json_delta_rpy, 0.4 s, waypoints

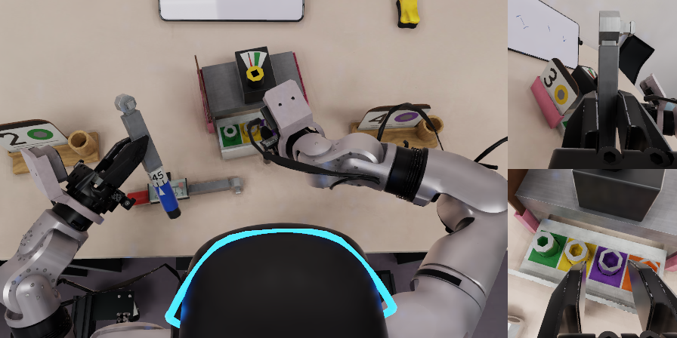R 330 -28 63, 66 33 -68, 46 -89 1, 31. L 260 164 185, 81 -59 -1, -47 -66 59, 14. Camera 62 15 671, 30 -1 -95, -4 -100 0

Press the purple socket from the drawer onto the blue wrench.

{"right": {"position": {"x": 6.5, "y": 0.5, "z": -7.3}, "rotation": {"roll": -3.1, "pitch": 6.4, "yaw": -16.1}, "grip": 0.34}, "left": {"position": {"x": 0.1, "y": 0.0, "z": 0.0}, "rotation": {"roll": 0.0, "pitch": -0.1, "yaw": 0.0}, "grip": 0.00}}
